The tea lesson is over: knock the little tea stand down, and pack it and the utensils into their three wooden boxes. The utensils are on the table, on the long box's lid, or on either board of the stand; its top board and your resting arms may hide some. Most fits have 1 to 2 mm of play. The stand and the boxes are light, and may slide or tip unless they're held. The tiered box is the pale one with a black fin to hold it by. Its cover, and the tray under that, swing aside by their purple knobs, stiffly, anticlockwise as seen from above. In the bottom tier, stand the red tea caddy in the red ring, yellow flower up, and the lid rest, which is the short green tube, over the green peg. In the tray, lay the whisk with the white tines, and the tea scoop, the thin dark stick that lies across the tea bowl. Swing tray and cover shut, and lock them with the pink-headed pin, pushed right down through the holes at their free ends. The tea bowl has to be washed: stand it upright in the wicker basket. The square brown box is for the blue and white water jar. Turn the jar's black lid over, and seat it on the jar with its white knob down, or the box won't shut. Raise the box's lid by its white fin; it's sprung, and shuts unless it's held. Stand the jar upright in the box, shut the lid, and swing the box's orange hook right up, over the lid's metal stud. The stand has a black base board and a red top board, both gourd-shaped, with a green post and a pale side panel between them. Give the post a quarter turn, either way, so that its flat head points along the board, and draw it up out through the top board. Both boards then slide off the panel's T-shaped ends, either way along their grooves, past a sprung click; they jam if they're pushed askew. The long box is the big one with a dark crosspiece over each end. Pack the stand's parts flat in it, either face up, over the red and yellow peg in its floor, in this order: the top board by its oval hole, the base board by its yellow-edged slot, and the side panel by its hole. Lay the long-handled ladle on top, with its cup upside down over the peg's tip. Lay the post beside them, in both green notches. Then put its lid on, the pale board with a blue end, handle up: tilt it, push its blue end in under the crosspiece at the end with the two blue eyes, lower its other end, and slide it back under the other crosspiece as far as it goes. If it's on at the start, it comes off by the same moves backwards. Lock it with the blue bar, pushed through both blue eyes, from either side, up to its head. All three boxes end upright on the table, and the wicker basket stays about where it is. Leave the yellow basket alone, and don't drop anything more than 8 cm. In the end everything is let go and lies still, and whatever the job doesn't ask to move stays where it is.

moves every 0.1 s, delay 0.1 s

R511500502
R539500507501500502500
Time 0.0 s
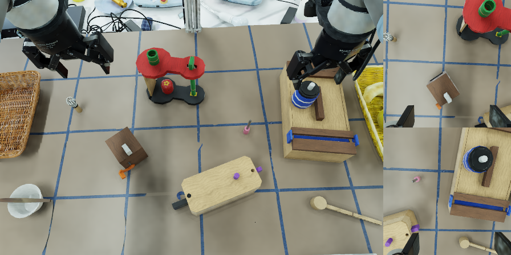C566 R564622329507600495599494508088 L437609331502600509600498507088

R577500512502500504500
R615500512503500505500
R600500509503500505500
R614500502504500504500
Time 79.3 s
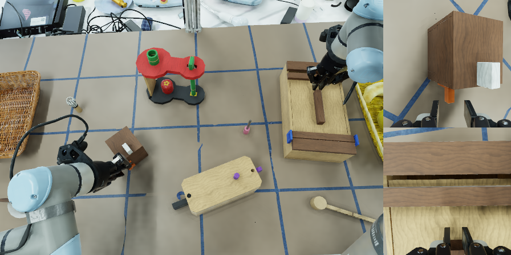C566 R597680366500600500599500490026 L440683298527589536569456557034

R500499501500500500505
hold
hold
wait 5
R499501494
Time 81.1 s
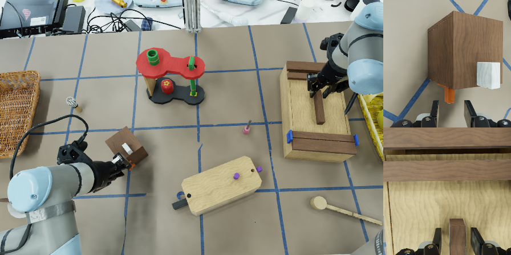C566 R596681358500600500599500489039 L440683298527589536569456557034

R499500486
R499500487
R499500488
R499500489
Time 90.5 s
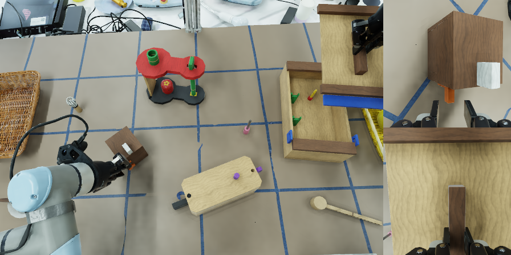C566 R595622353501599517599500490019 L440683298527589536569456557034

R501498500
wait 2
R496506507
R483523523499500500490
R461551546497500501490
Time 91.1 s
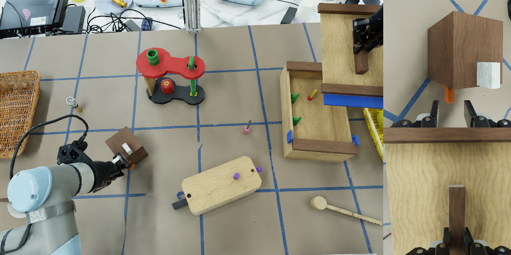C566 R595622354501599517599500490019 L440683298527589536569456557034

R434585567494500502490
R441576558494500502490
R418602565493500502490
R436579547495500501490
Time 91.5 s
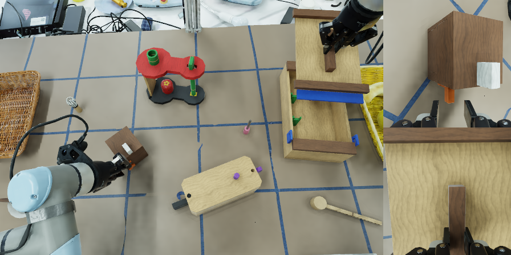C566 R583636366500599513599501490019 L440683298527589536569456557034

R414605550493500501490
R433582536495500500490
R412607535493500500490
R432583524495500500490
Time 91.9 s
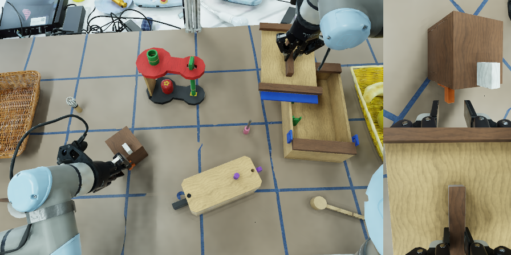C566 R565658378499600508599502490019 L440683298527589536569456557034

R417601520494500499490
R416604514494500499490
R433583509496500499490
R444569504497500499490
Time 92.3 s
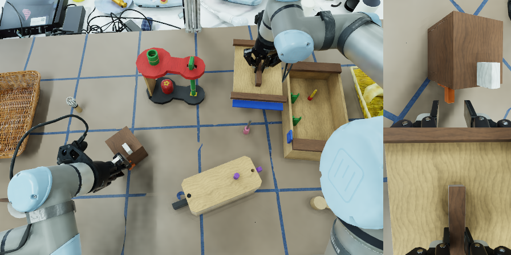C566 R547681383499600503599501490019 L440683298527589536569456557034

R465545501
R479527500
R489516500
R494508500
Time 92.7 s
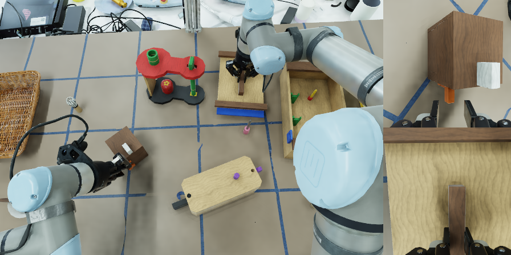C566 R536694384500600501599500490019 L440683298527589536569456557034

R497505500
R499503500
R499502500
R500502500
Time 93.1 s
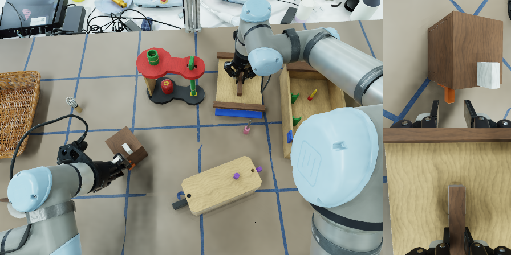C566 R535695384500600501599500490019 L440683298527589536569456557034

R500502500
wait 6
R500502500 L500494500500499499520
R500504500 L500488500500499499520
R500506500 L500482500500499499520
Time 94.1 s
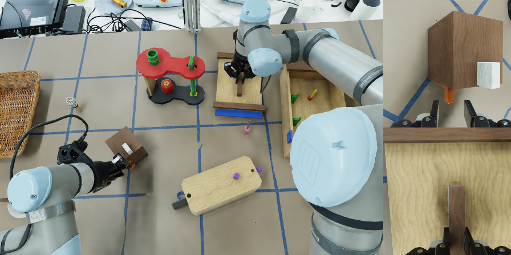C566 R535695384500600501599500490019 L440682298527589536569456557034

R500507500 L499479501500500500519
R500508499 L499478501500500500505
R500507499 L500481501
R500509500 L500486501
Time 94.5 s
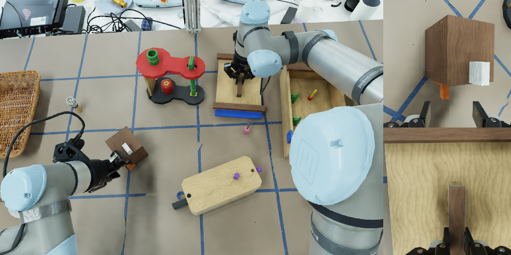C566 R535697384500600501599500490019 L440678298528589536569455558054

R500511500 L500491500
R500512500 L500495500
R500510500 L500497500
R500507500
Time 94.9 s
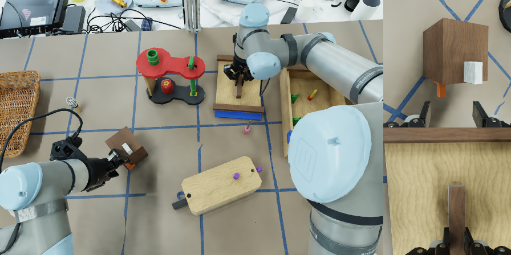C566 R535699384500600501599500490019 L440675298528589536569455558054

R500504500
R500502499
R500501499499500500515
R500501499499500500515
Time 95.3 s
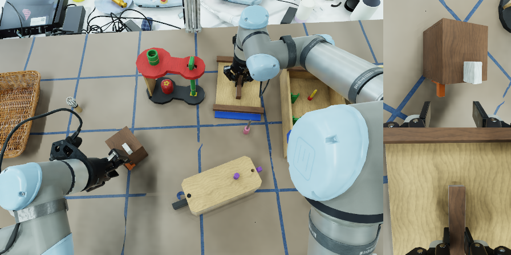C566 R535700384500600501599500490019 L440675298528589536569455558054

R500500499499500500515
R500500499499500500515
R500499500500500500508
hold
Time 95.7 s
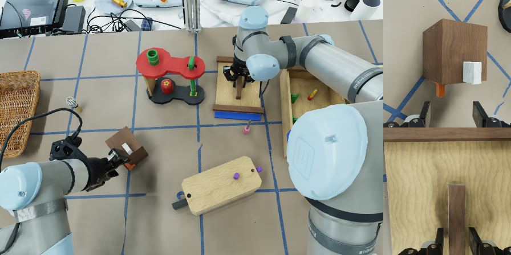C566 R535701384500600501599500490034 L440675298527589536569455557054

R500495501
R500493501
R500490501
R500488501
R500487501
R500488501
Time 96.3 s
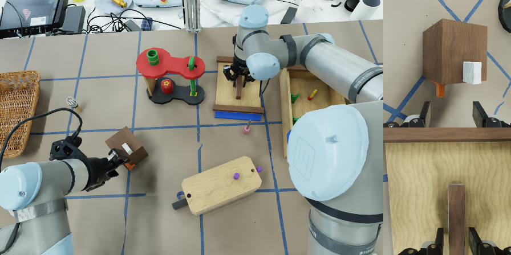C566 R535700384500600500599500490034 L440675298527589536569455557054

R500489501
R500489501
R500490500
R500490500
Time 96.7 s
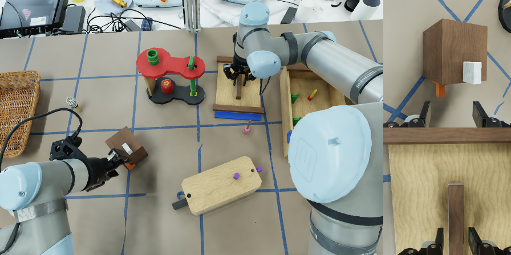C566 R535698384500600500599500490034 L440675298527589536569455557054

R500491500
R500491501
R500492501
R500492501
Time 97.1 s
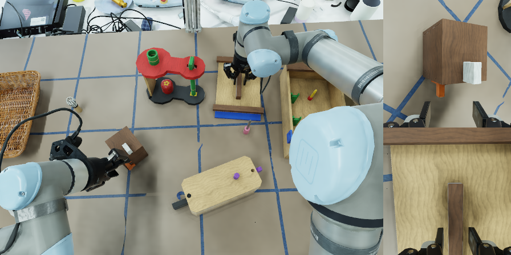C566 R535697384500600500599500490034 L440675298527589536569455557054

R500492501
R500492501
R500492501
R500492501
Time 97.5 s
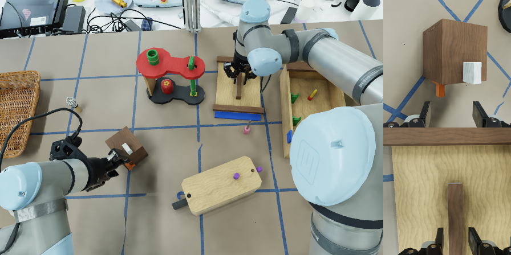C566 R535696384500600500599500490034 L440675298527589536569455557054

R500492501
R500492501
R500493501
R500494500
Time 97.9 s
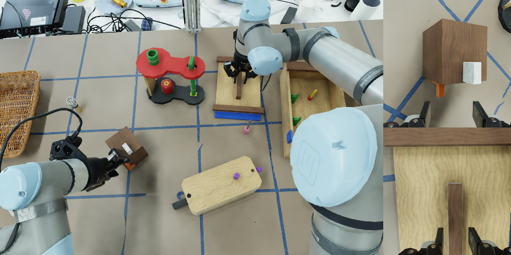C566 R535695384500600500599500490034 L440675298527589536569455557054

R500495500
R500495500
R500496500
R500497500
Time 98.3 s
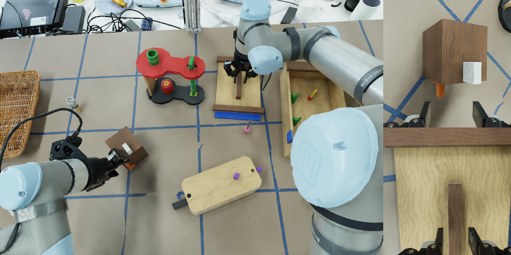C566 R535694384500600501599500490034 L440675298527589536569455557054

R500497500
R500497500
R500497500
R500498500
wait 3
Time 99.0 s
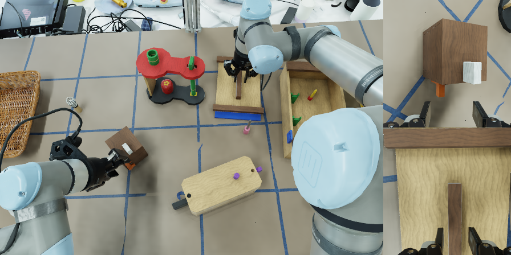C566 R535693384500600501599500490034 L440675298527589536569455557054

hold
L499498504500501501500
L498492514501506503500
L497482531503512506500
L497471550505520509500
L499460570507528513500
L502452588509535516500
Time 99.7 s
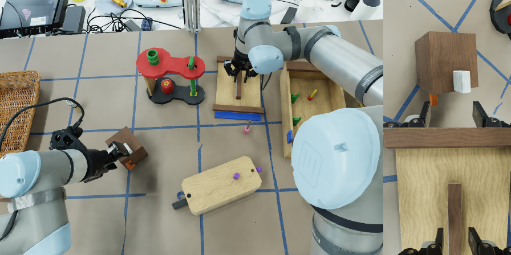C566 R535693384500600501599500490034 L439671304527589536575457550054

L507447603510541518500
L513445614511546520500
L512458590508536516500
L518460593509538517500
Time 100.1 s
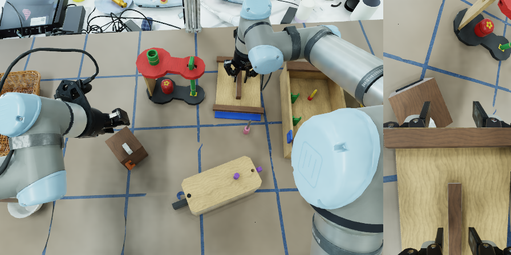C566 R535693384500600501599500490034 L440659327525590534592467520054

L524462595509539517500
L531463601510543518500
L536465602510544519500
L540469596509543518500
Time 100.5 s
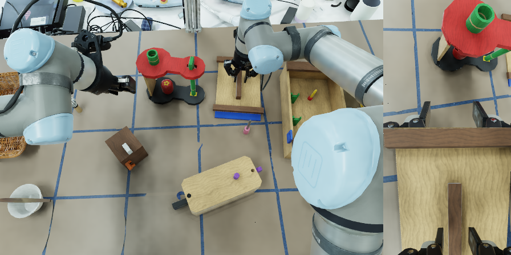C566 R535693384500600501599500490034 L445650350523591533597480487054

L539475584508539516500
L535481569507532513500
L528487550505524510500
L519492532503516507500
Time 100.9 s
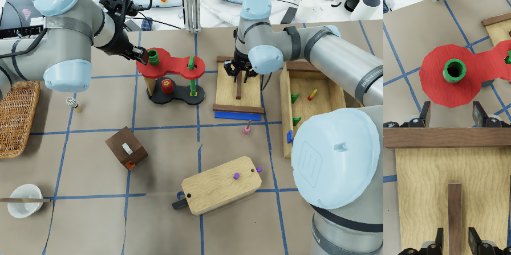C566 R535693384500600501599500490034 L454643372522592532589495455054

L511496518502509504500
L506498509501505502500
L503499504
L502499502
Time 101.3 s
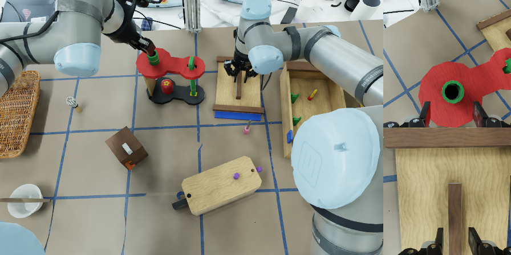C566 R535693384500600501599500490034 L457642377521592532584500446054

hold
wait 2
L502504502
L503509504
L504513505
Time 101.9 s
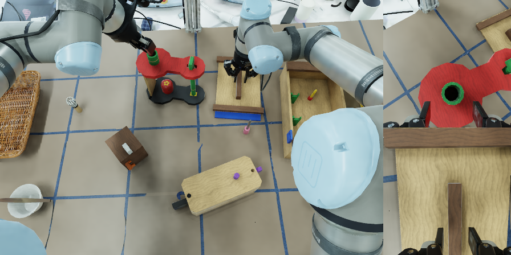C566 R535693384500600501599500490034 L457642378521592532584500445054

L505516506
L505518507
L505521507
L504520506
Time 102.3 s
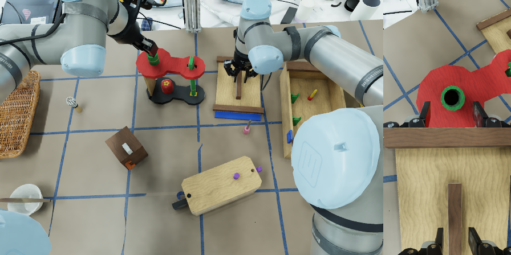C566 R535693384500600501599500490034 L459645379521592532584500445054

L504521506
L504521507
L504520506
L503515504
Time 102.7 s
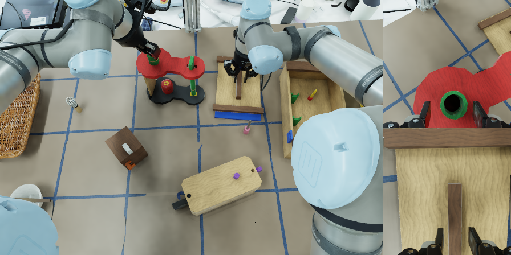C566 R535693384500600501599500490034 L460650381521592532584500445054

L502510503
L501505501500500500460
L500502500500500500460
L500500499500500500460
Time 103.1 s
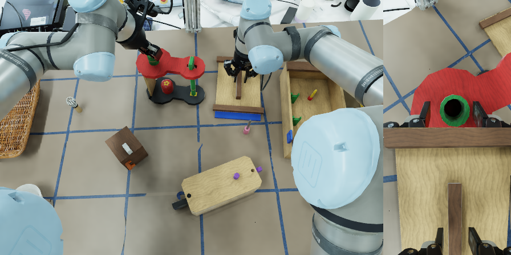C566 R535693384500600501599500490034 L460653382521592532584500445053

hold
L500500499500500500463
L500500499500500500466
L500490499500500500466
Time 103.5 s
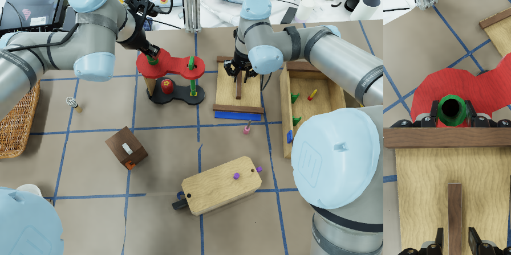C566 R535693384500600501599500490034 L460653382521592532584500445035

L500480499500500500466
L494463485500506500490
L488448472500513500490
L481438459500518500490
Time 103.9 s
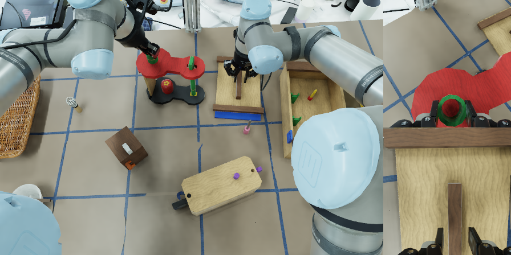C566 R535693384500600501599500490034 L460649381522592531583500444035

L477432450500522500490
L475430444500524500490
L481446456500519500490
L480445455501519500490
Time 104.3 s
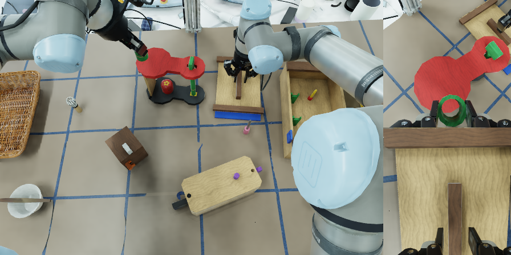C566 R535693384500600501599500490034 L455634370526593527572500431035

L480444454501519500490
L477438449501521500490
L482450460501517500490
L487464471500512500490
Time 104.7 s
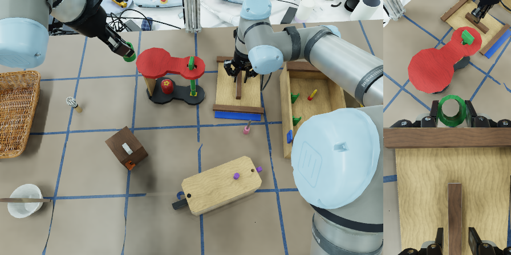C566 R535693384500600501599500490034 L451620359531592523560500420035

L492479483500507500490
L496489492500503500490
L498494496
L498496499
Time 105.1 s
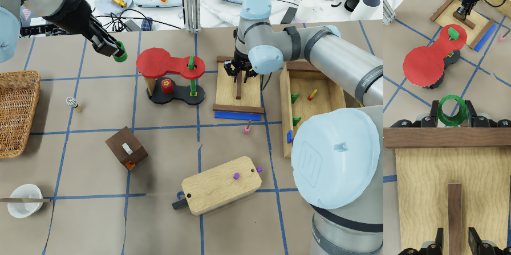C566 R535693384500600501599500490034 L449614353532592520553500415034

L499497500
L499498500
L499498500
L499498500
L499498500
hold
L499504502
L499520508
L498544515
L498574521
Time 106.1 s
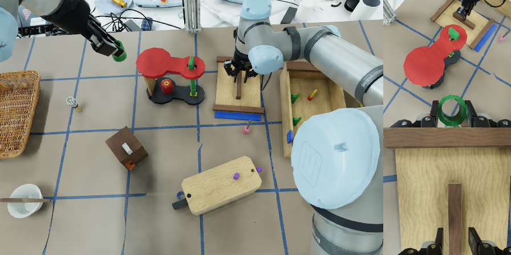C566 R535693384500600501599500490034 L448615354532592521553500415034

L498601524
L499623522
L499601515
L500611508
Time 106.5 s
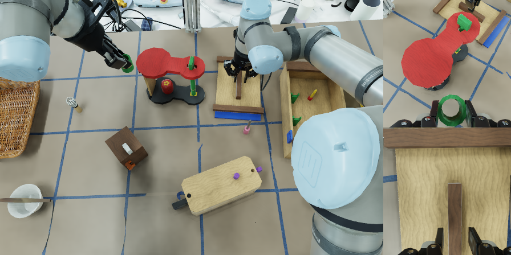C566 R535693384500600501599500490034 L448635359532592521553500415034

L501616500
L502625491
L502600490
L503596484
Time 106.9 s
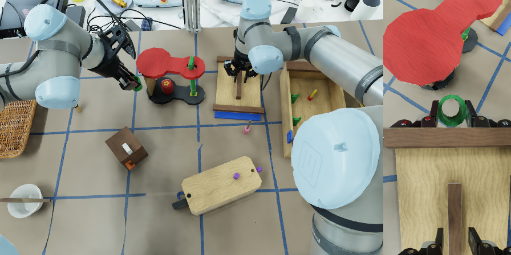C566 R535693384500600501599500490034 L448662361532592521553500415034

L503587479
L504579478
L504563480
L503543485
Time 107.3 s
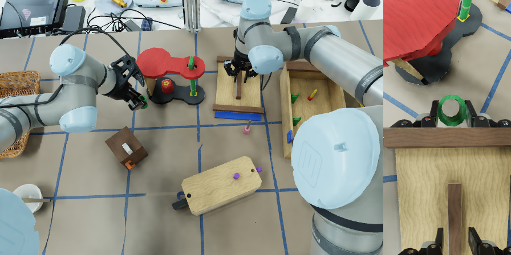C566 R535693384500600501599500490034 L448684357532592521553500415034

L502526490
L502515493
L501508496
L501505497
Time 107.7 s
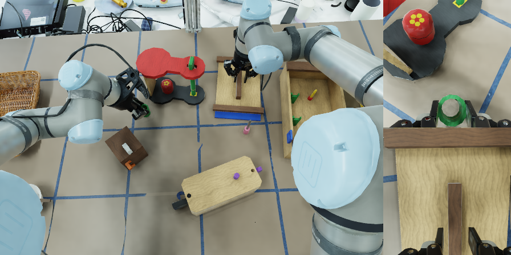C566 R535693384500600501599500490034 L448691354532592521553500415034

L501502499
hold
hold
hold
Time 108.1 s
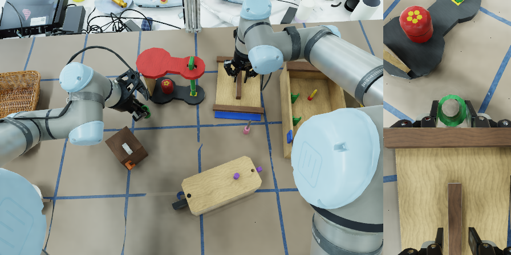C566 R535693384500600501599500490034 L448692353532592521553500415034

hold
L501505499
L501510499501500499490
L501515499
L500519499
L499515499
L499511499
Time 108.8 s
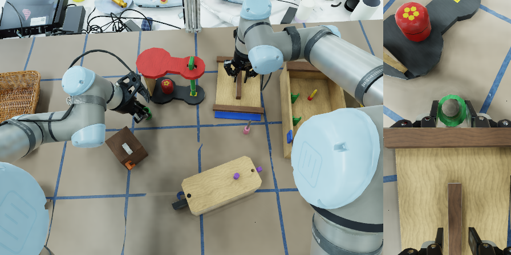C566 R535693384500600501599500490034 L449696353533592521553500415034

L499506500
L499503500
L499502500500500500517
L499501500500500500517
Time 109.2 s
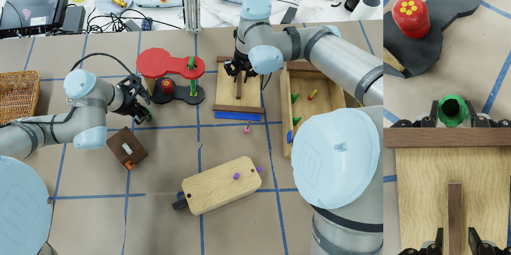C566 R535693384500600501599500490034 L449697353533592521553501415034

L499501500500500500517
L499501500500500500517
L499500500500500500511
hold
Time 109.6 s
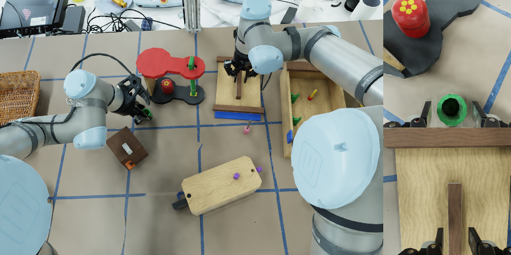C566 R535693384500600501599500490034 L449698353533592521553500415051

L495486497
L490472494
L490457508501507496533
L491446524502514491533
L494455526502514492533
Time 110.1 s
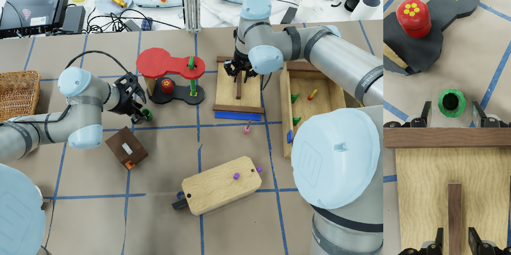C566 R535693384500600501599500490034 L447693353534592521552500414051

L497466522502511493532
L498479514501507496517
L499488507501503498500
L500493504
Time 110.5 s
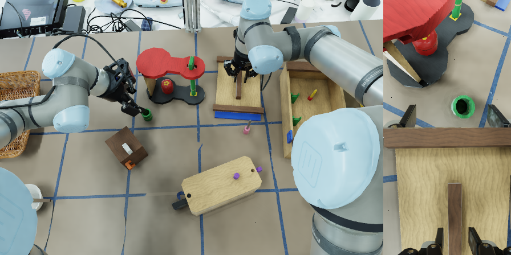C566 R535693384500600501599500490034 L446685358542589518543498410084

L500495502
L500496502
L500497501
L500497501
L500497502500501500500
L500497507500505499500
L501498513499509497500
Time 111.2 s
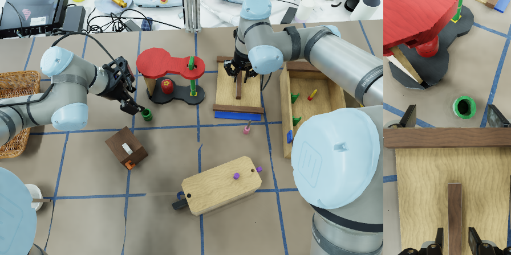C566 R535693384500600501599500490034 L446684359542589518542498409084

L501498521498515495500
L501498528498520492500
L501497534498525489500
L500495538498527486500
